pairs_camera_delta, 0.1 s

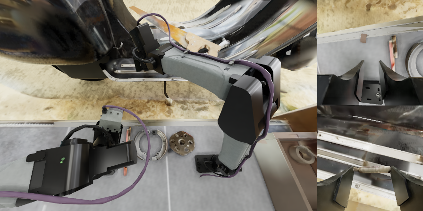R -59 -212 531, -21 -46 86, 97 -23 12, 71. L -190 118 421, -15 -32 94, 95 21 22, 28. Camera 549, 2 -41 -91

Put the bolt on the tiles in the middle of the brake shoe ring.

R: position x=+13 y=+35 z=-22 rotation rx=-2.4 ry=-1.0 rz=+1.6 grip=-41 | L: position x=+10 y=-7 z=+3 rotation rx=-2.8 ry=+0.3 rz=-1.9 grip=-1
